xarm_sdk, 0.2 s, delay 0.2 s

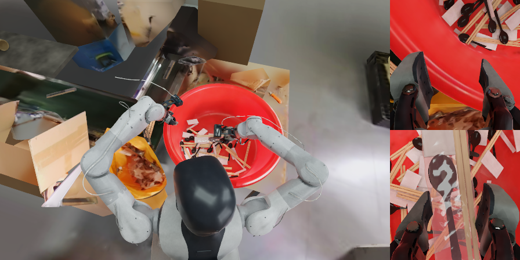R 438 -137 220, 22 66 -72, 98 -13 17, 48. L 518 103 296, 28 -38 -88, -79 -61 1, 53. Camera -103 20 1257, 50 -3 -87, -6 -100 0
right.set_servo_cartesian([438.0, -137.1, 219.8, 166.5, -42.1, 91.4])
right.set_gripper_position(320)
left.set_servo_cartesian([517.7, 102.8, 295.6, 179.1, -28.4, -51.9])
left.set_gripper_position(354)

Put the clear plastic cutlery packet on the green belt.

right.set_servo_cartesian([437.9, -137.1, 219.8, 166.5, -41.9, 91.4])
right.set_gripper_position(29)
left.set_servo_cartesian([491.4, 55.4, 289.2, 181.1, -34.4, -65.9])
left.set_gripper_position(492)
